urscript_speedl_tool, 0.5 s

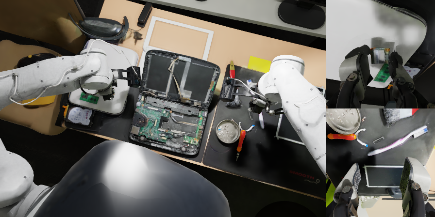R 294 872 178, 0 100 0, 25 0 97, 60. L -194 967 233, -1 100 -1, 12 0 -99, 25. Camera 1045, 0 99 17, 100 0 0

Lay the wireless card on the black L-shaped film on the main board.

speedl(in_tool([0.000, 0.000, 0.000, 0.00, 0.00, 0.00]), a=5) # right
rq_move(129) # right
speedl(in_tool([0.114, 0.079, 0.006, 0.00, 0.00, 0.25]), a=5) # left
rq_move(225) # left
